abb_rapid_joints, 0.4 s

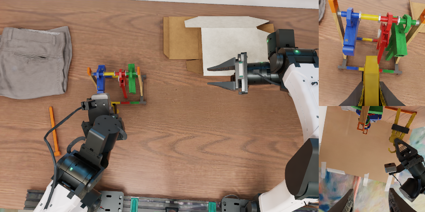R joints 2 105 85 -65 -76 79, 342 -79 259, 0 97 -25, -96 -7 -27, 35. L joints -29 43 31 -30 -23 -27, 251 195 184, 79 5 -61, 13 -99 10, 14. Camera 48 39 921, 29 2 -96, 6 -100 0
T_ROB_R: MoveAbsJ [2.2,105.3,85.1,-65.5,-75.9,78.6], vmax, fine, tool0;
T_ROB_R: g_MoveTo 34.8;
T_ROB_L: MoveAbsJ [-28.5,42.9,31.4,-30.3,-23.5,-27.4], vmax, fine, tool0;
T_ROB_L: g_MoveTo 13.7;

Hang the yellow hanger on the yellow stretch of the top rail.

T_ROB_R: MoveAbsJ [2.2,105.5,85.1,-65.6,-75.9,78.6], vmax, fine, tool0;
T_ROB_R: g_MoveTo 35.7;
T_ROB_L: MoveAbsJ [-20.7,52.6,27.9,-18.7,-17.9,-16.2], vmax, fine, tool0;
T_ROB_L: g_MoveTo 0.0;
